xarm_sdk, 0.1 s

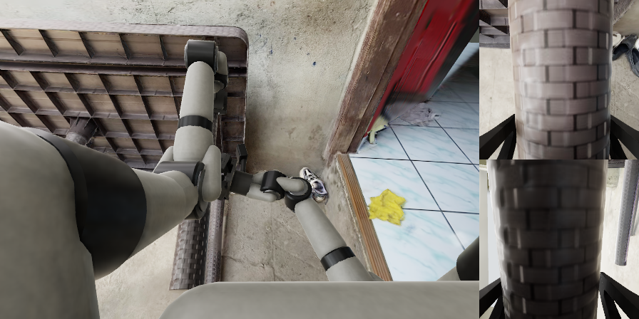R 462 161 695, 24 96 13, 16 9 -98, 74. L 675 158 732, 50 9 -86, 2 -100 -9, 75. Base. Camera 66 59 1139, 70 0 -71, 0 -100 0
right.set_servo_cartesian([461.8, 160.9, 695.0, -82.6, -7.3, -15.0])
right.set_gripper_position(703)
left.set_servo_cartesian([674.6, 158.3, 731.7, -173.8, -29.7, -2.0])
left.set_gripper_position(706)
base.move(0.0, 0.0, 0.0)

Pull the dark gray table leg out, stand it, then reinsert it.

right.set_servo_cartesian([461.8, 161.1, 697.7, -82.3, -7.3, -15.0])
right.set_gripper_position(316)
left.set_servo_cartesian([674.6, 156.8, 731.1, -174.2, -29.7, -2.0])
left.set_gripper_position(323)
base.move(-0.1, 0.2, 0.0)
